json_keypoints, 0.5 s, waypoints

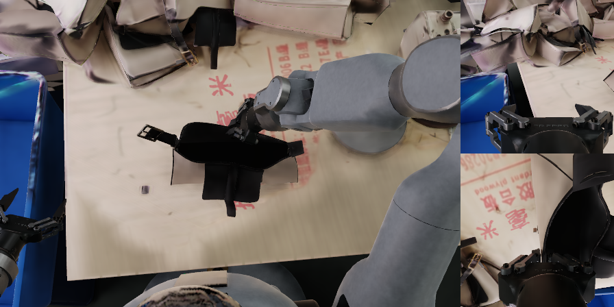R 402 -65 136, 10 41 -91, -97 24 0, 8. L 295 331 162, 76 -24 -60, -30 -95 1, 102. Camera 83 -38 1264, 23 -2 -97, -9 -100 0
{"right": {"points": [390.1, -114.4, 245.0, 416.2, -68.3, 136.4, 388.6, -61.6, 136.3]}, "left": {"points": [203.7, 360.1, 234.0, 277.2, 272.8, 162.6, 313.5, 389.1, 161.7]}}

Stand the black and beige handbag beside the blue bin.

{"right": {"points": [434.2, 23.9, 245.0, 460.4, 68.4, 136.3, 441.5, 74.8, 136.1]}}
